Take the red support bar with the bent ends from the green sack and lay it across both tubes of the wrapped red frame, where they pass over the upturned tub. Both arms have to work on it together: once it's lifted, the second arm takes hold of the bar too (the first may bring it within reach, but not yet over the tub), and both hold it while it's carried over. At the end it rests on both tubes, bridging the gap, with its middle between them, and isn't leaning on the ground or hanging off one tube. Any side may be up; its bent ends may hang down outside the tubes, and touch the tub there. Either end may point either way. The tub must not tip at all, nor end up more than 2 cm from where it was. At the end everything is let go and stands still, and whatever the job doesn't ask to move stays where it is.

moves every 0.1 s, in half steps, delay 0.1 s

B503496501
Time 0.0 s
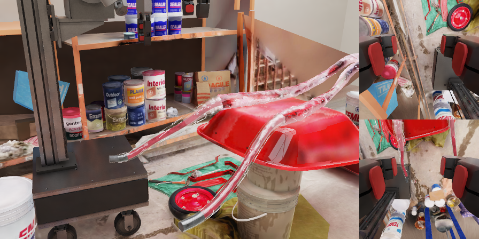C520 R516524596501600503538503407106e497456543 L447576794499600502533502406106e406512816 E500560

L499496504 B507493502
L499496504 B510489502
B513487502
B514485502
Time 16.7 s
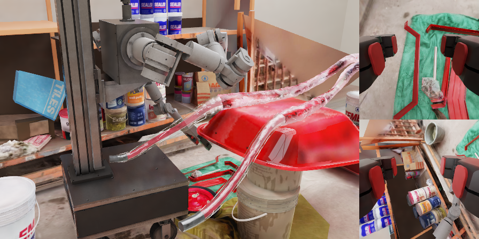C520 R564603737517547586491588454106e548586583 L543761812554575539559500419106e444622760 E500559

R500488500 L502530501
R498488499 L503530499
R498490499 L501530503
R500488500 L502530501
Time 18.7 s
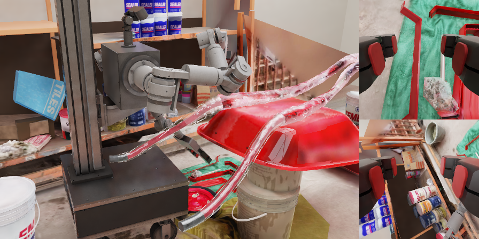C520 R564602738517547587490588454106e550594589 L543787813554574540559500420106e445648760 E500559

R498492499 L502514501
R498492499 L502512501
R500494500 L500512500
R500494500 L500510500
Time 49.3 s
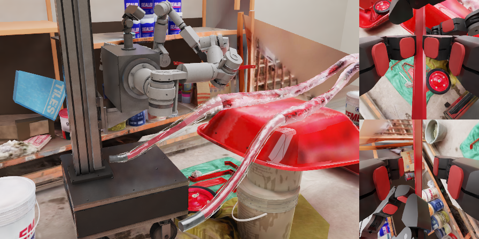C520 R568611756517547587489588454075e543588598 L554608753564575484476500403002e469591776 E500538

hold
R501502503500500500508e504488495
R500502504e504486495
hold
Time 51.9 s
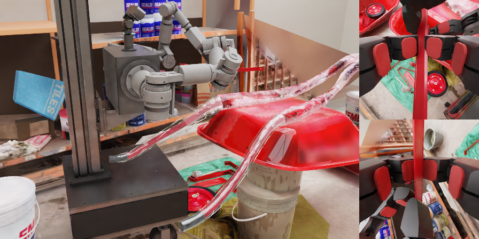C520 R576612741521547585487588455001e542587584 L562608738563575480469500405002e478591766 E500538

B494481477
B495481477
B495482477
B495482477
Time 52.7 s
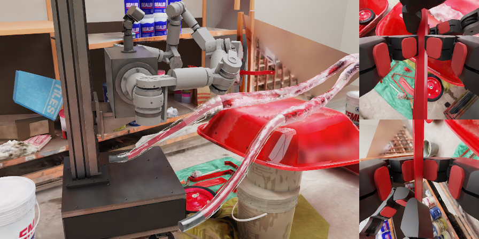C520 R586612720528547583483588456001e540587566 L571608717561575475462500408002e490591752 E500538

B495481477
B495481477
B495481477
B495481477
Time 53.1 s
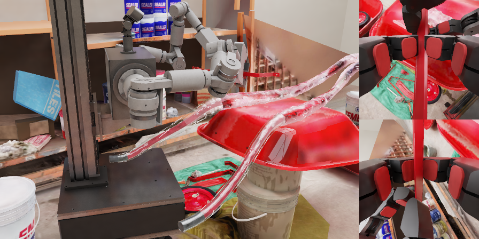C520 R590612709532547582481588456001e538587557 L575608707560575472458500409002e496591745 E500538

B495481477
B495481477
B495482477
B495482478
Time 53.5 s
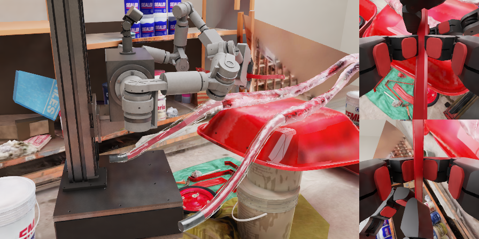C520 R594612697535547581480588457001e535587548 L579608696559575470455500411002e501591737 E500538

B495482478
B495481478
B495481477
B495481477
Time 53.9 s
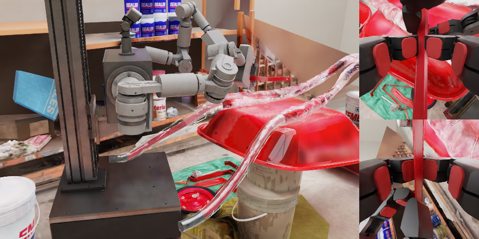C520 R597612686538547579478588458001e533587539 L582608685558575468451500413002e506591730 E500538

B495481477
B495481477
B496486483
B497490489
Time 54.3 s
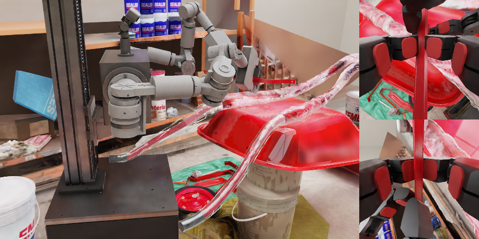C520 R600612675541547578476588459001e530587531 L585608674556575465448500415002e510591722 E500538

B498494493
hold
hold
hold
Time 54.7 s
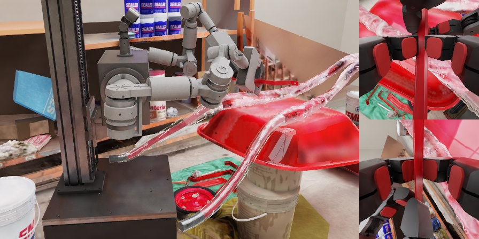C520 R601612670543547577475588459001e528587526 L586608670556575464446500416002e513591718 E500538

hold
hold
R505500488500502500499 L505500490500502500498
R510500479500506500499 L510500481500506500498
R513500475500508500499 L512498479500508500498
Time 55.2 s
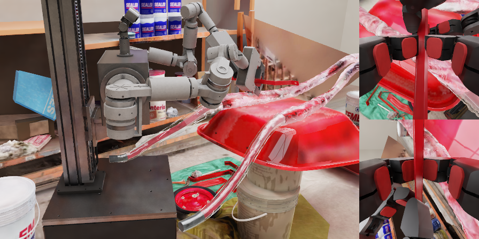C520 R602612668544547577476588460001e528587525 L587608669555575464445500416002e513591718 E500538

R513500475500506500499 L512498477500508500498e500500496
R513500473500506500499 L512498477500506500498e503500494
R515500473500508500499 L512498477500506500498
R515500475500508500499 L512500479500508502498
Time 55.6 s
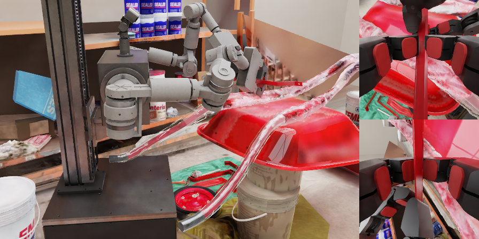C520 R604612663548547574474588461001e530588522 L589608664554574461441500419002e513591716 E500538

R508500483e506490483 L509500487e500492498
R508498481500504500499 L508496485500504500498
R512498477500506500499 L510498479500506500498
R513498475500506500499 L512498477500508500498
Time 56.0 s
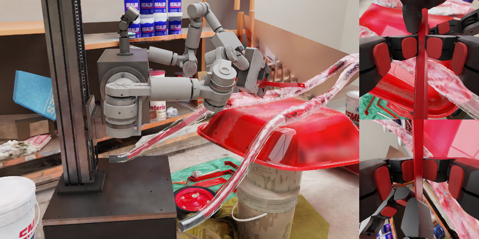C520 R606612659550547572472588463001e531587519 L592608660552574458438500422002e514590714 E500538

R511498475500506500499 L512498477502508500498
R513498473500508500499 L512498477500508500498
R513500473500508500499 L512498477500508500498
R513498475500506500499 L512498477502508500498
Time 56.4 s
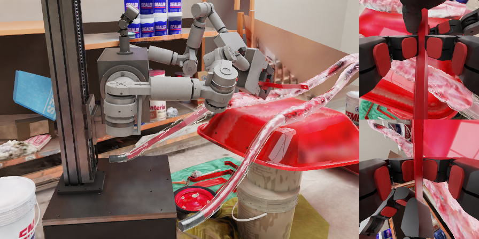C520 R609612653554547569470588464001e532587516 L594608655550574456433500425002e514589712 E500538

R510498483500504498499 L508498485
R508500483500506500499 L508498485500504500498
R510500477500508500499e503494490 L512500479500506500498
R511502473498506500499 L512500477500508502498
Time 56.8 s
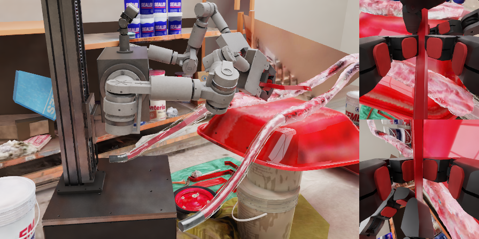C520 R611612649557547567468588465001e532587513 L596608652549574454431501428002e515588710 E500538

R513500473500506500499 L512500477500508502498
R513498475500508500499 L512498477500508500498
R513502475500508500499 L512502477500508500498
R511502475500506500499 L512502477500508500498
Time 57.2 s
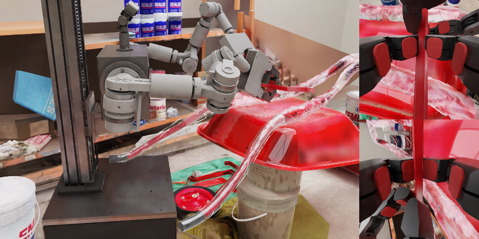C520 R613612643561547564467588467001e533586511 L599609647546574451427500432002e515586708 E500538

R508500483 L508498485
R507508487500504500499 L505506488500504500498
R508516483 L508514485
R508518481500506500499 L508518483500504500498
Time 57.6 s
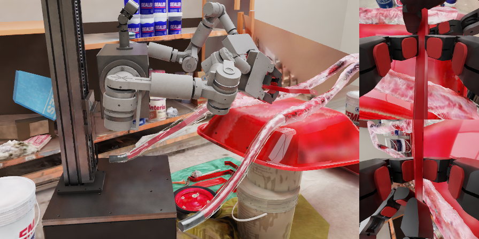C520 R615613640563547562466588468001e533587509 L601610644544574449425500434002e515585707 E500538

R508518481500506500499 L508520483500506500498
R508518481500504500499 L508520483500506500498
R508518483500504500499 L510518485500506500498
R508518485500506500499 L508516485
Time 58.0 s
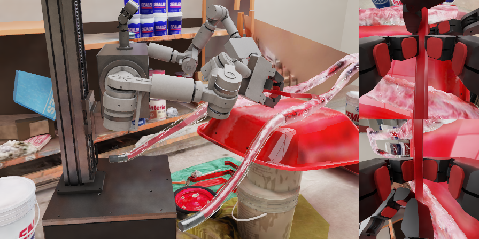C520 R617617635565547559464588469001e533589507 L603614640542574448422500437002e515586706 E500538

R505514486 L505512488500504500498
R505510488500504500499 L505510488e499498508
R505510486 L507508487500504498498
R505508486500502500499 L505508488
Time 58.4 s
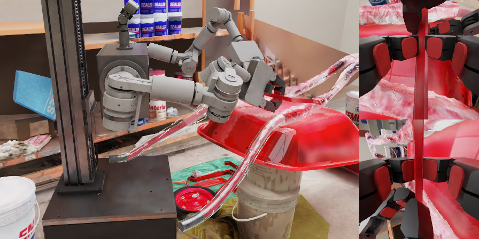C520 R618621632567548557463588470001e533592506 L604617638540574447421500439002e515586706 E500538

R505508488500504500499e503490490 L505508488500504500498
R505508490e503486492 L505508490
R505506490 L505506490500504500498
R505506490500502500499 L503506492
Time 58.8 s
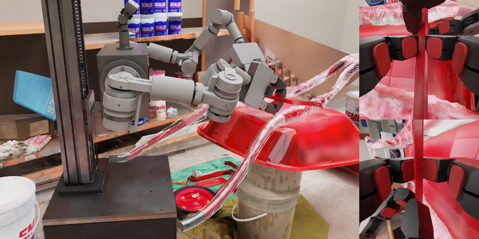C520 R619623630568548556462588471001e533591504 L605619636539574446419500441002e515586706 E500538

R503506490 L503504492
R503504494500502500499 L503504492500502500498
R503504494 L503504494
R503502494500502500499e503484494 L503504494500504500498
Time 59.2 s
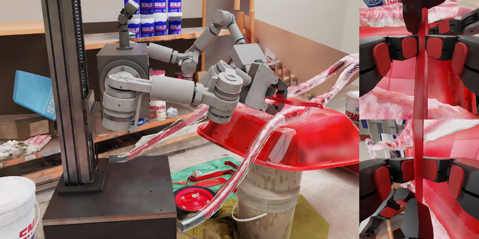C520 R620624628569547555463588471001e533591503 L606620634539574445419500442002e515586705 E500538

R502502496e502480496 L503502494
R502502496 L503500494
R500502496500502500499 L501502494
R502502496 L500502496e499498510
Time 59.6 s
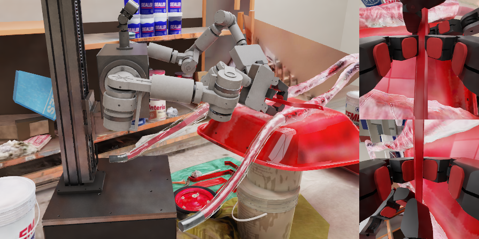C520 R620625627569547554462588471001e534590502 L607621633538574445418500443002e515585705 E500538

R502500496 L502502498e499496510
R502500496e503484494 L502502496
R500502496e502482496 L501502494500502500498
R500502496500502500499 L500502496
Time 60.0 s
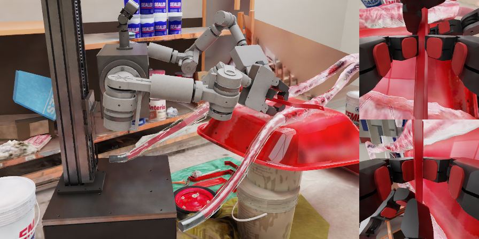C520 R621625626570548554462588472001e534589501 L607622633538574445418500443002e515585706 E500538

R502502496 L500502496
R502502498 L502500496500502500498
R502502496 L502502496
R502500496e500484496 L500502496
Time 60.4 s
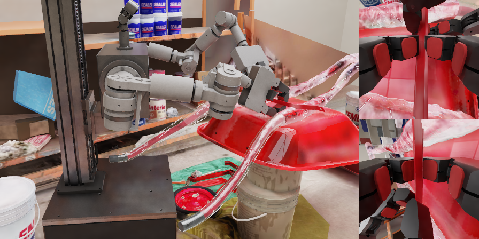C520 R621626626570548553462588472001e534588501 L607622632537574444417499444002e516585705 E500538

R502502496500502498499e502480498 L500500496500502498498
hold
hold
hold
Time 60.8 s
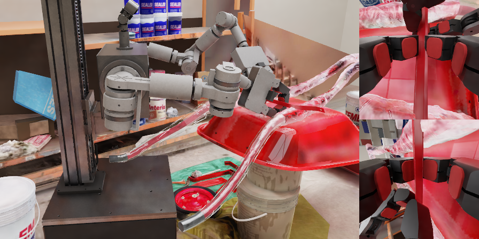C520 R622627625571547553462588473001e534586500 L607623632537574444417500444002e516585705 E500538

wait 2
L500500500
R500502500 L500504500
R500504500 L500504500
R500504500 L500504500
Re500484500
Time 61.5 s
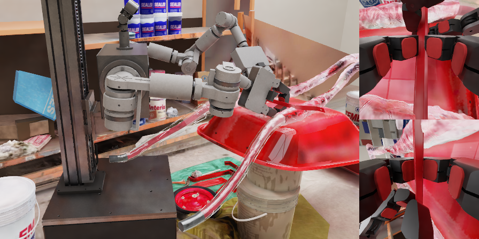C520 R622627625571547552462588473001e534586500 L608623631537574444417500445002e516586705 E500538

R500504500e500482498 L500504500
R500504500 L500504500
R500504500 L500504500
R500504500 L500504500
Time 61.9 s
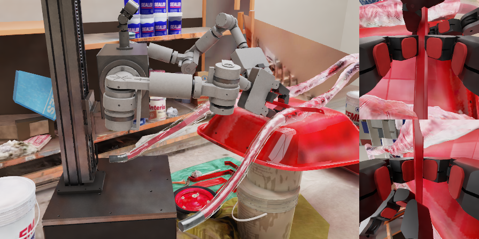C520 R621628625571547552462588472001e534584500 L607625631537574444417500445002e515587705 E500538

hold
R500504500 L500502500
R500506500 L500504500
R500504500e500484500 L502506500
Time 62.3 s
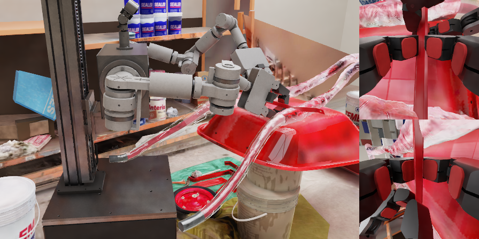C520 R622629625571547552462588472001e534584499 L607625631537574444417500445002e515587705 E500538

R500504502e500482500 L502504500
L500502500
R500502500 L500504500
R500504500 L500504500
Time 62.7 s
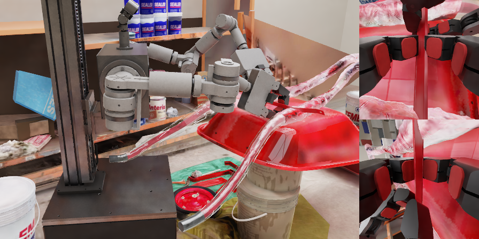C520 R622629625571547552462588473001e534583499 L608626631537574444417500445002e515588705 E500538

R498506500 L500504500
R500504500 L500504502
Re500486500 L500504502
R500502500e500484500 L500504500
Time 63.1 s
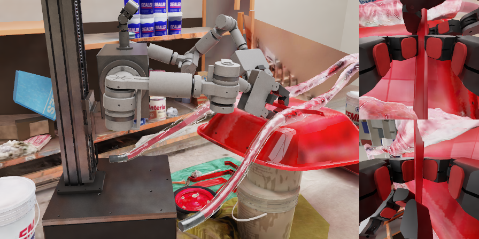C520 R622630625571547552462588473001e534583499 L608626631537574444417500445002e515589705 E500538

R500504500 L500504500
R500500500 L500500500
R500500500 L500500500
hold
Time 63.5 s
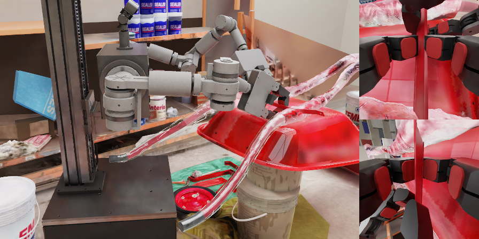C520 R622630625571546552462589473001e534582499 L608626631537574444416501445002e515589705 E500538

hold
R498498498500500500531 L500498502500500500530
R496498498500500500531 L498496504500500500530
R492498495500500500540 L495492506500500500540
R491496493500500500517 L495490506500500500517
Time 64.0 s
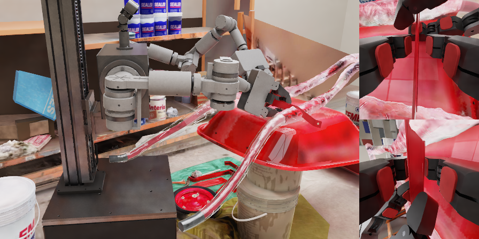C520 R621629625571546553463589473040e534581499 L608626632538574444417501445040e515589706 E500538

R495494493500500500518 L495492506500500500518
R495494493500500500508e501480494 L495492506500500500506
R494492495e500478496 L497492506
R494492497 L498494504
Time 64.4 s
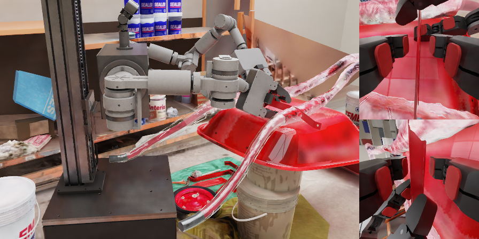C520 R619629624571546553462589473057e534579497 L607626633538574445417501444054e515588706 E500538

R489486493500500500518 L493488505500502500519
R485480488500500500523 L491484511500502500520
R474468479500500500535 L486470523500500500534
R463458470500500500538 L479460530500500500534
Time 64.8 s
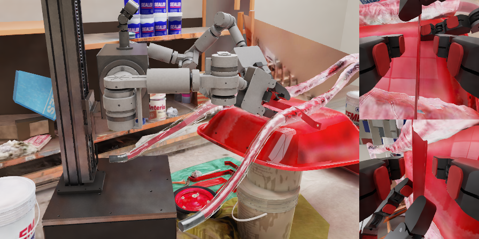C520 R616626622571546553463589472084e534576495 L605623636537575445417500445087e515587708 E500538

R457446465500500500510 L476452536500500498508
R456440463 L474448538
R458432463 L474448538
R459422466 L474446540
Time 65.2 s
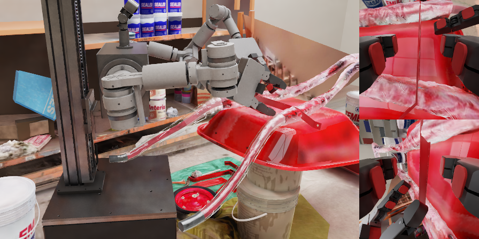C520 R606614615571547553463588472106e533567488 L600613643538574445417501445106e514582712 E500538

R480452480 L486468523
R497486494 L495490506
hold
hold
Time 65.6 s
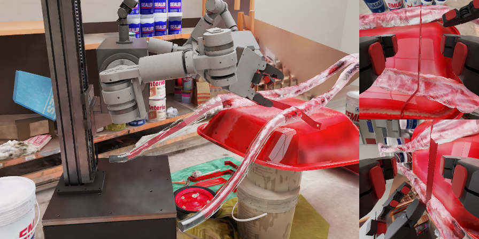C520 R602605612571546554463589473106e531559485 L598606647538574445417501444106e514578715 E500538

hold
hold
hold
hold
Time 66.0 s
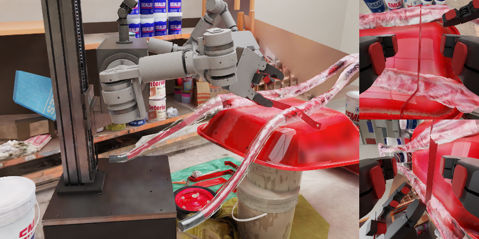C520 R602605612571546554463589473106e531559485 L598606647538574445417501444106e514578715 E500538

hold
hold
hold
hold
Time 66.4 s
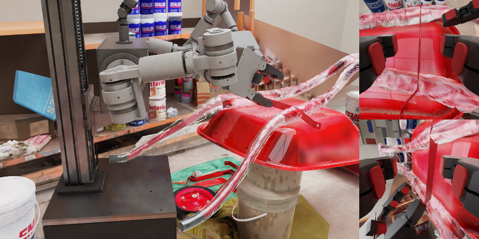C520 R602605612571546554463589473106e531559485 L598606647538574445417501444106e514578715 E500538

hold
hold
hold
hold
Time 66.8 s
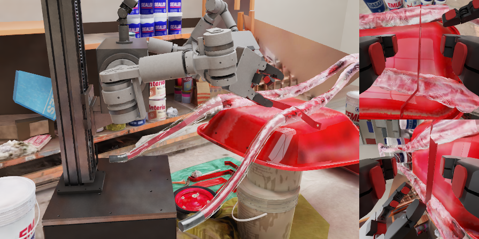C520 R602605612571546554463589473106e531559485 L598606647538574445417501444106e514578715 E500538

done
